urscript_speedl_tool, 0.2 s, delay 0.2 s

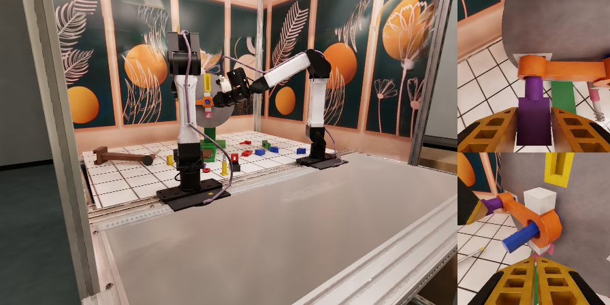R -63 87 1182, -69 29 66, 69 -2 73, 0. L -198 75 1178, -1 74 67, 100 1 0, 30. Camera 328, 0 26 96, 100 0 0

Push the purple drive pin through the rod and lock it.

speedl(in_tool([0.004, -0.001, 0.004, -0.01, 0.01, -0.02]), a=5) # right
rq_move(255) # right
speedl(in_tool([0.000, 0.000, 0.000, 0.00, 0.00, 0.00]), a=5) # left
rq_move(202) # left
